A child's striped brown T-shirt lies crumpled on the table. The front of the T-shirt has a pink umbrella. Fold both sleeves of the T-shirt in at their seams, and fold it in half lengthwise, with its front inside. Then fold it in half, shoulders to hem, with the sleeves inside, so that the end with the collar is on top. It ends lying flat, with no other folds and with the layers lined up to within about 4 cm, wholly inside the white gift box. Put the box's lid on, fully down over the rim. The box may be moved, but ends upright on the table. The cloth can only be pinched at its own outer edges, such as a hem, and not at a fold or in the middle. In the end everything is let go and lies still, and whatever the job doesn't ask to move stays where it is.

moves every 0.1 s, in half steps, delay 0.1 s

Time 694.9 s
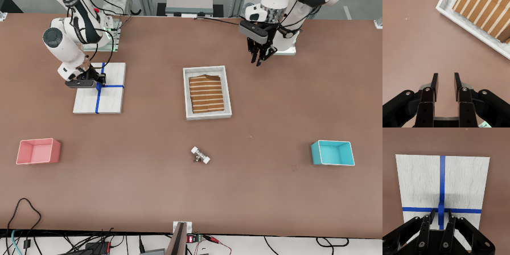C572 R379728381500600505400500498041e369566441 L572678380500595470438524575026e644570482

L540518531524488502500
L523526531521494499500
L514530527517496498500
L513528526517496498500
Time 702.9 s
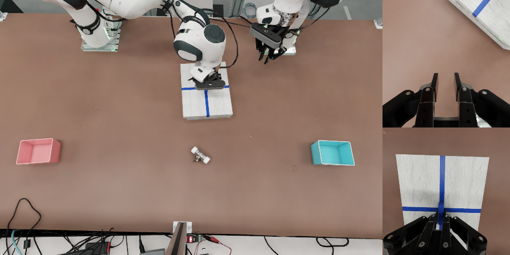C572 R518715373499600505400500493015e413604408 L578679384500598482432513572026e648572484

R497492506
R495492507
R493494504
R493496501
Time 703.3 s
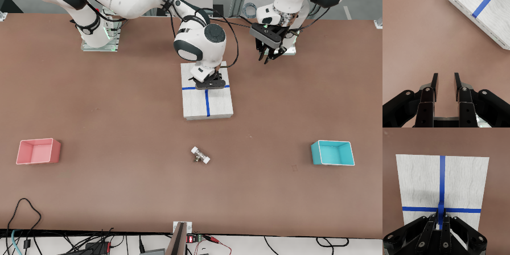C572 R518714373500600505400500493015e413604408 L578679384500598482432513572026e648572484

R493496501
R493498501
R494498503
R493500504
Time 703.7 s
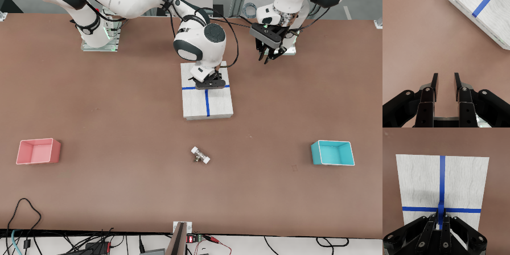C572 R518714373500600505400500493015e412604408 L578679384500598482432513572026e648572484

R494502503
R496502501
hold
hold
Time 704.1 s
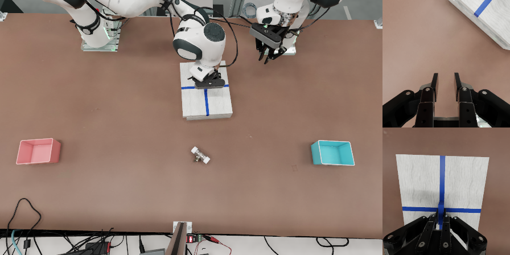C572 R517714374499600505400499492015e412603408 L578679384500598482432513572026e648572484

hold
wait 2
R501502499500498489490
R499506499501498480490
R496516501502498482490
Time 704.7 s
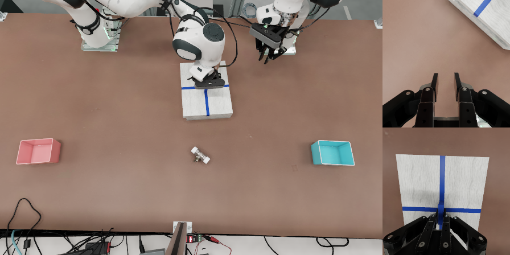C572 R518714373501600505400502492015e411603408 L578679384500598482432513572026e648572484

R490524507503500489490
R497520511
R509512513
R521506514
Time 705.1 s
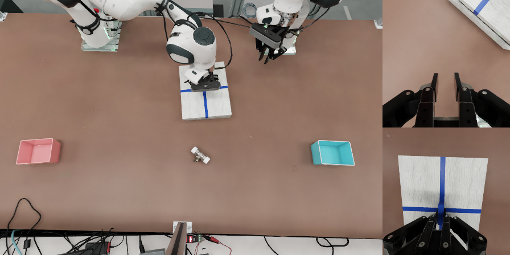C572 R516717372507600504401507491015e408601406 L578679384500598482432513572026e648572484

R529504511
R534508510503500503490
R537512507503500506490
R534518504501502510490
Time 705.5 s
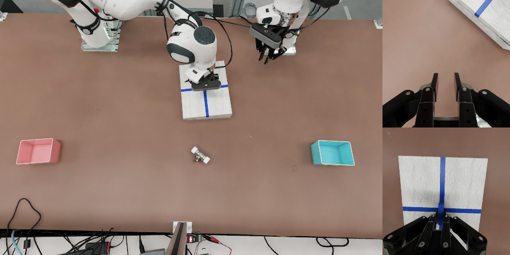C572 R517717374506600505401507491015e409602407 L578679384500598482432513572026e648572484

R533524500501502513490
R530528500501502513490
R527530500501504510490
R523528498501504507490
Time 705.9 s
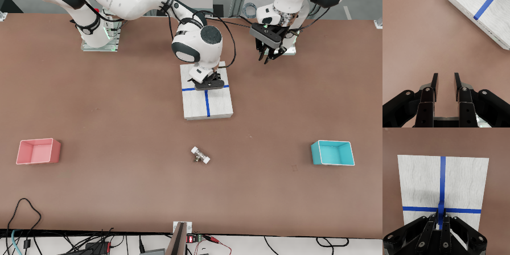C572 R518717374502600505401502490015e412604408 L578679384500598482432513572026e648572484

R519526496501504504490
R516522496
R514520498
R516516496
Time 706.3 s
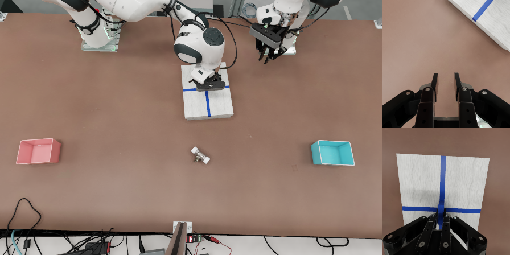C572 R519719374501600505401501490015e414606408 L578679384500598482432513572026e648572484

R516514496
R516512496
R514508495
R512502495
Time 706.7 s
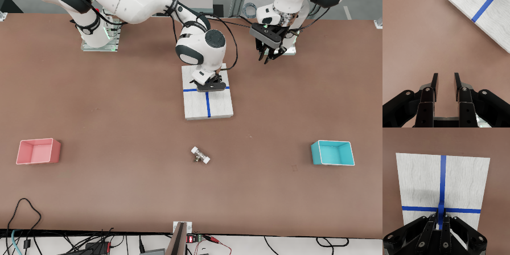C572 R520721375499600506400500490015e415608408 L578679384500598482432513572026e648572484

R507496493
R503494494
R503496494
R502496496
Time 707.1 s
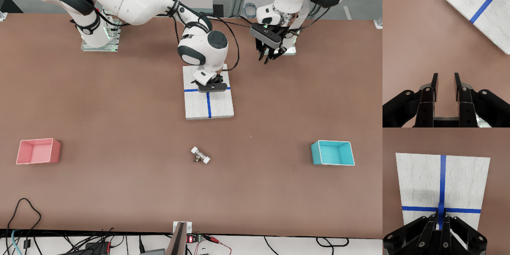C572 R521722374499600506400499491015e416609408 L578679384500598482432513572026e648572484

R502496496
R500496497
hold
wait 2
R500500500499500499525
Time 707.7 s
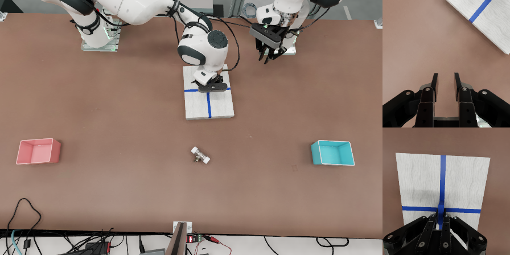C572 R521721374499600505400499492015e416609408 L578679384500598482432513572026e648572484

R500500500499500499525
R497494500500500500525
R494488503501500501516
R490460504500500503505
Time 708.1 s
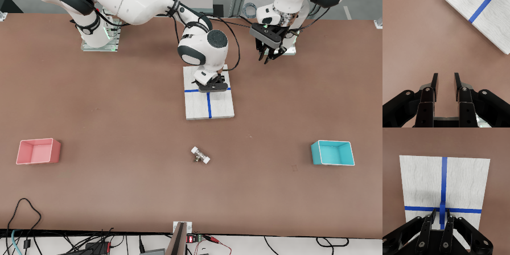C572 R522721373501600505400501492037e416609408 L578679384500598482432513572026e648572484

R488432505
R454412510
R420400514504500504500
R376402522507500505500
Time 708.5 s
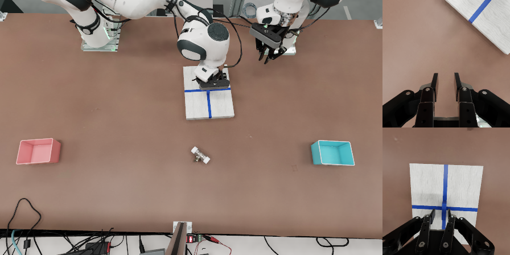C572 R522712371502600501400502492040e414604409 L578679384500598482432513572026e648572484

R342410529510498507500
R335426533510496507500
R346438536508496506500
R380460538508496503500
